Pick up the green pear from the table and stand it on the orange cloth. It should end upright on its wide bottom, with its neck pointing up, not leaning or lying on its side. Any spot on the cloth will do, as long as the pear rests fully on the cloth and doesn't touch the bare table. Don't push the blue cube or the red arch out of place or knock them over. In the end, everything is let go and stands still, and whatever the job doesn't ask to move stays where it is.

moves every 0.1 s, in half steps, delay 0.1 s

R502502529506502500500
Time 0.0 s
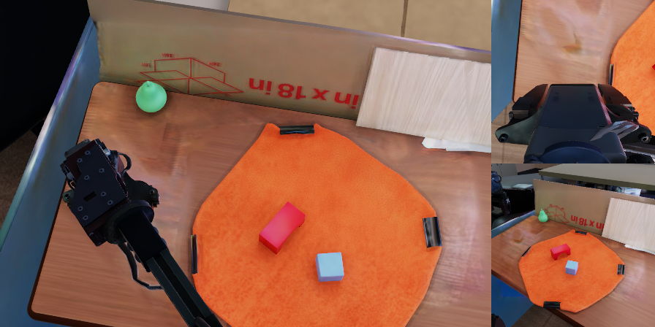C568 R467711318501600508400501496051

R511504562515508499500
R511508577517510500500
R517516584514508497500
R520518587514510497500
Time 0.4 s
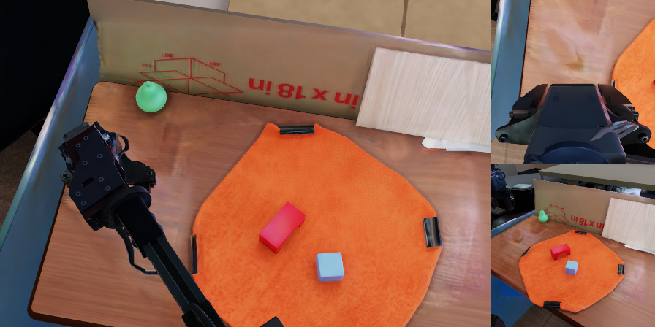C568 R466711327499599515400500498051

R518516560510508497500
R518518558510506497500
R517520573514506497500
R519524584514508497500
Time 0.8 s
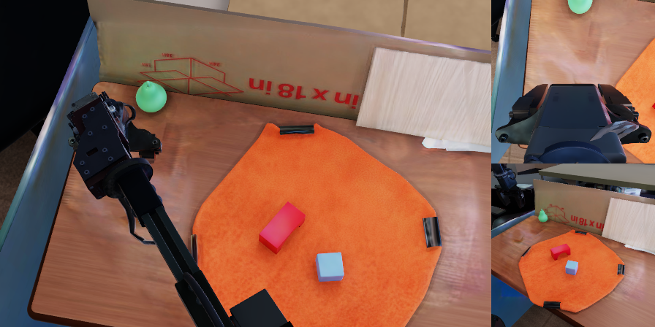C568 R467713339500597523400500502051

R520522561508506497500
R520524559510506497500
R520526572516506498500
R520530576514508497500
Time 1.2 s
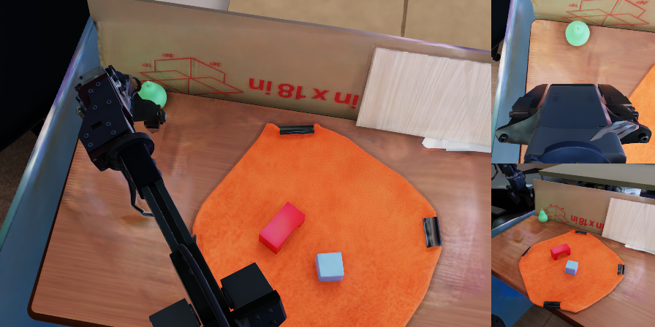C568 R468715349501596529400499506051

R519526550508506497500
R518522541510506497500
R518520543512506496500
R518520543511506498500
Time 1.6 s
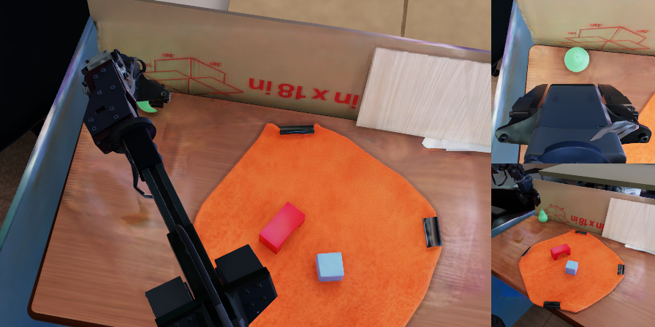C568 R468719359503593537400500507051

R520522538509508499500
R518516531507506498500
R519514524507506498500
R519512524508506497500
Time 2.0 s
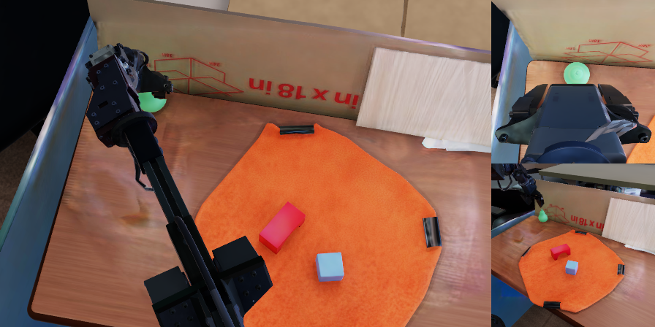C568 R469722364503591541400499510051

R517514522506506496500
R517516524507506498500
R515516523507504498500
R518512520505504498500
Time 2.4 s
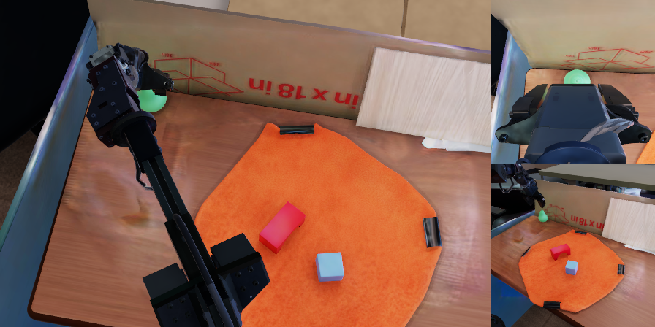C568 R469724367505589545401500511051

R518508515504504500500
R517506513
R517504511
R518504509
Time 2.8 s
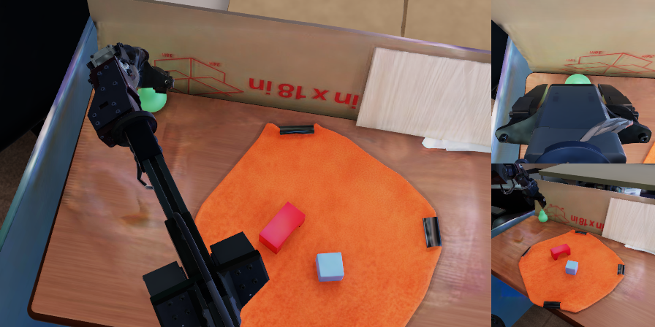C568 R469725368504588546401499512051

R518506509
R518504509
R512504507
R505502504
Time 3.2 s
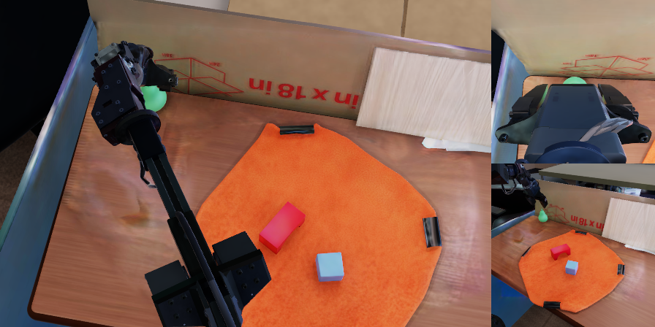C568 R470724369505588547401499513051

hold
hold
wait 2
R500522496
R497540490
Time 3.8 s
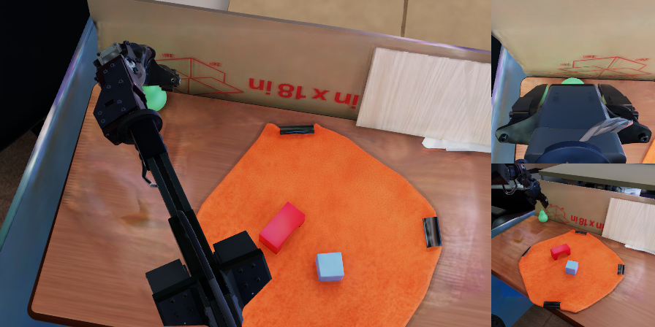C568 R471725369505588548401499513051

R499554487
R495558490
R494552493
R496546494
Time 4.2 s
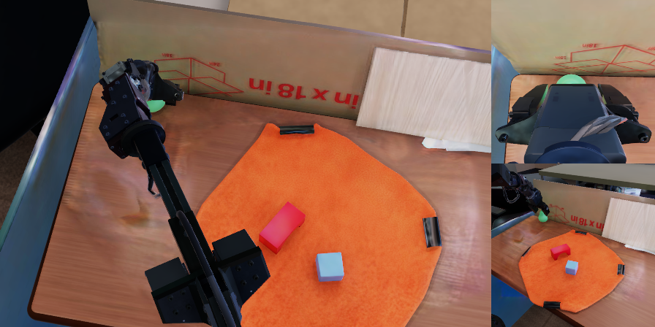C568 R471735369506587548401498514051

R496534494
R496526494
R495514496
R495508496
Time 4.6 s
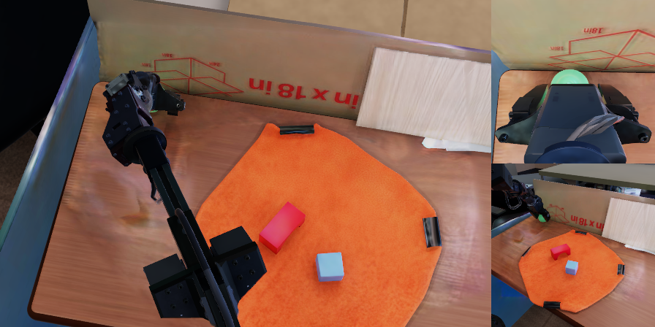C568 R471741368506588548401499514051

R495504496498500499494
R495504496498500499494
R495502496498498499488
R494500498500498500488
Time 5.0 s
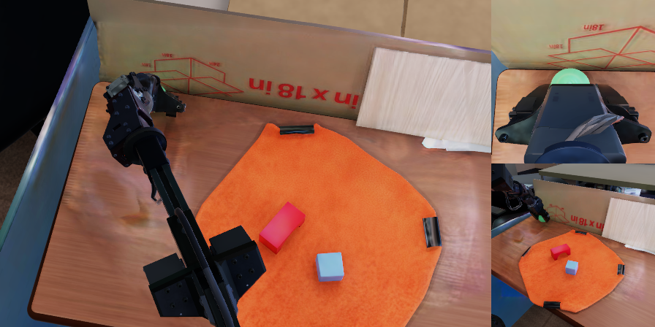C568 R471741368506588548401499515044

R496500499501500498488
R496500499499500497488
R498502499498498499488
R501502498498500499488
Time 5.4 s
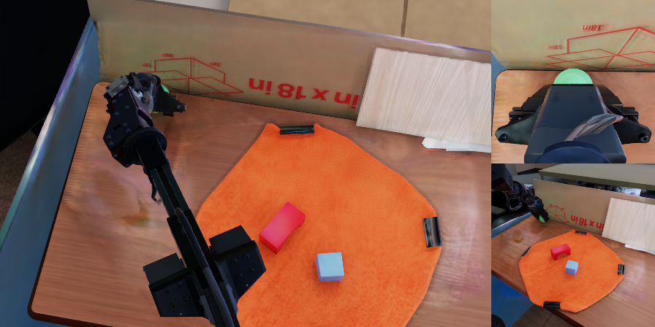C568 R472741369507588548401500515037

R501502498500502500494
R501502498500500500494
R498482499500498500494
R500462500500500500504
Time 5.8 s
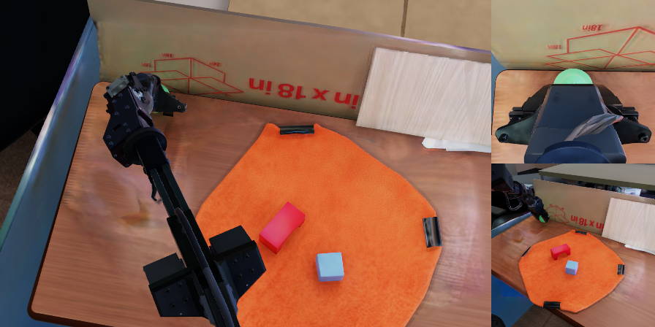C568 R472741368507588548401500515037

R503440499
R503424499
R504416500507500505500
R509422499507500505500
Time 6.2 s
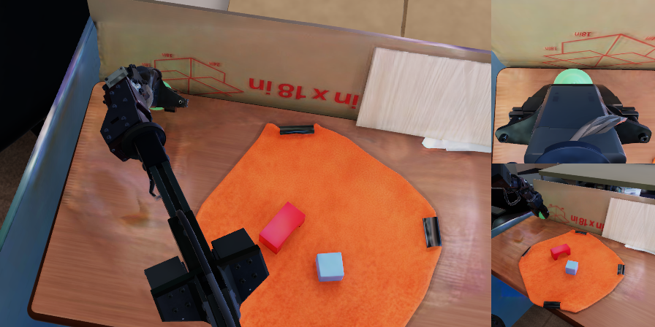C568 R473734367510589545401503515037

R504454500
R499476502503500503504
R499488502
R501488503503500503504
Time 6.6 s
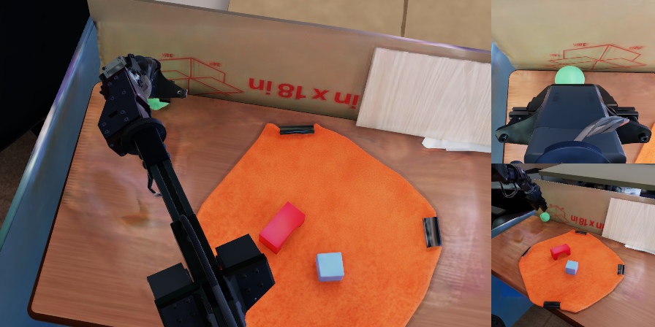C568 R473728366509588546401502515028

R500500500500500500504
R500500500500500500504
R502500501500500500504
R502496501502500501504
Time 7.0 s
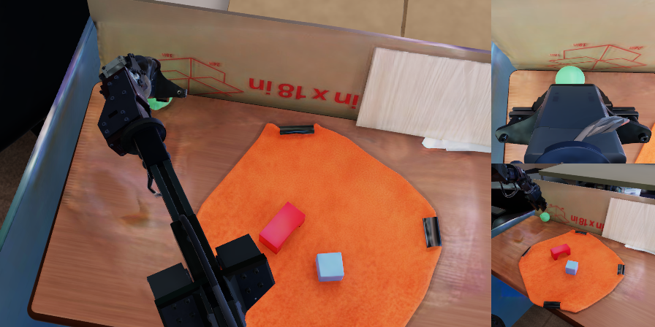C568 R473728366509588546401502515020

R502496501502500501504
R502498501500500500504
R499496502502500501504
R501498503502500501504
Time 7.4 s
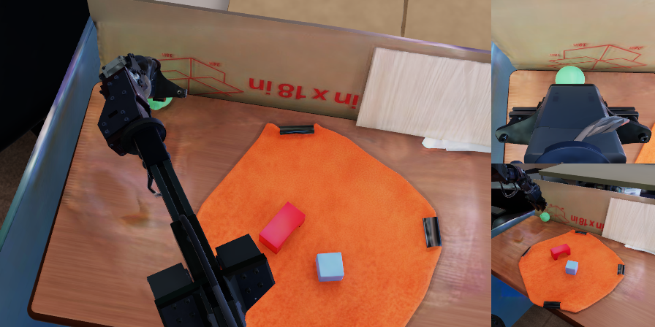C568 R473728366509588546401502515012

R502498501500500500504
R500498500500500500504
R500498500500500500504
R502498501500500500504
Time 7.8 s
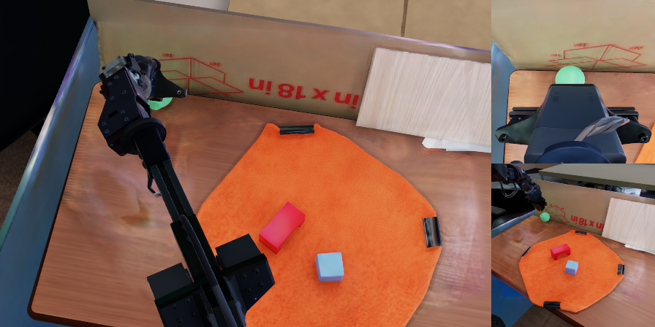C568 R473728366509588546401502515003

R500500500500500500504
R500500500500500500504
hold
R501502503495500502540
R502504505490500503540
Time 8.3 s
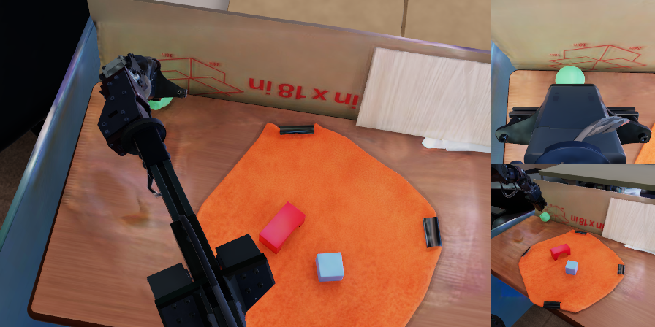C568 R473728366509588546401502515000

R503510508489500502538
R506520507484498502519
R507528505480498503507
R508526507481500504500
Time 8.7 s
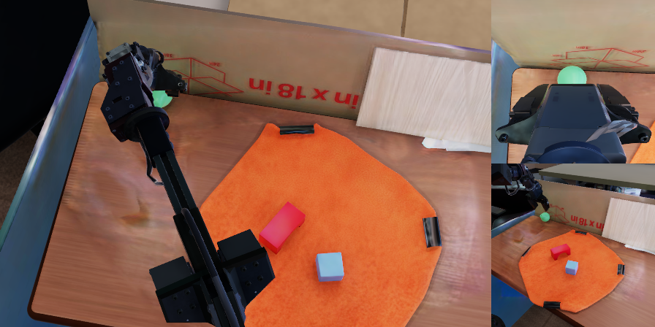C568 R473728367505592538401500512050

R506530507484500502500
R505534504487500501500
R502540505491500501500
R502540505
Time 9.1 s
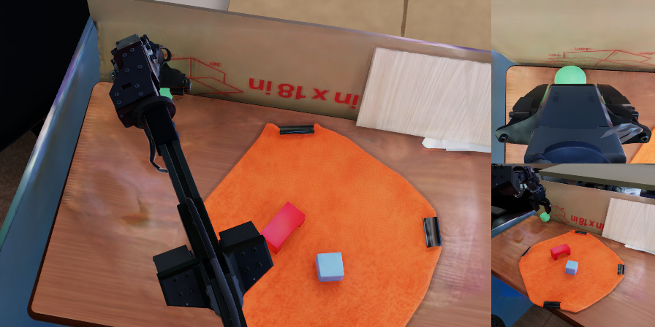C568 R473732368503595530401500512050

R505528504
R503524503
R501526503
R502526501
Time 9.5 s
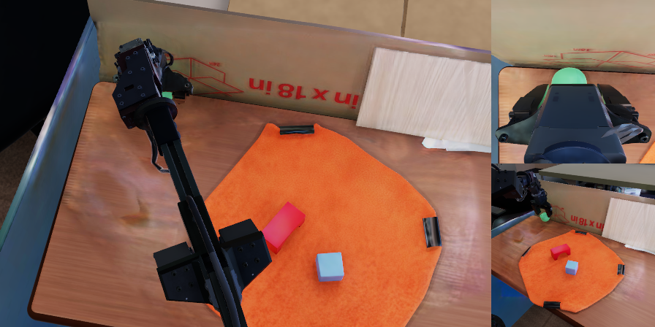C568 R474736369503596529401500512050

R502522501
R504524501
R504524501
R503522499
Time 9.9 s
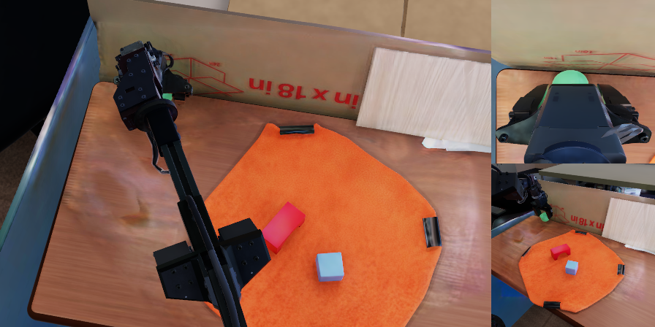C568 R474738370503596529401500511050

R503520499
R503516499
R503516499
R503512499
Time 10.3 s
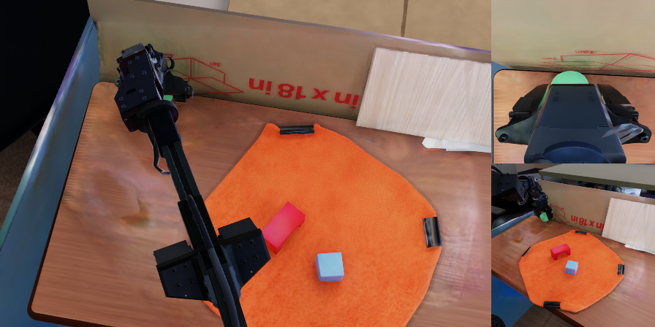C568 R474739370503596529401500511050

R503512499
R503512499
R503512499
R503510499
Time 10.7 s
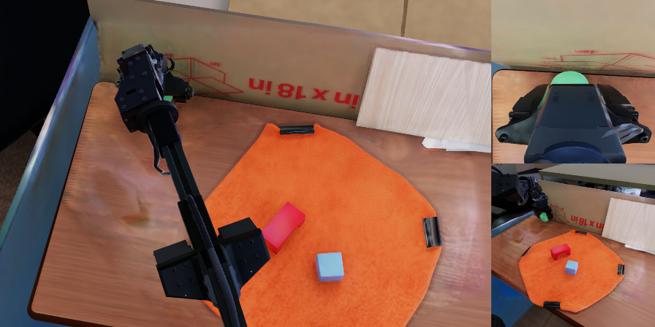C568 R474740370503596529401500511050

R502504501
hold
hold
hold
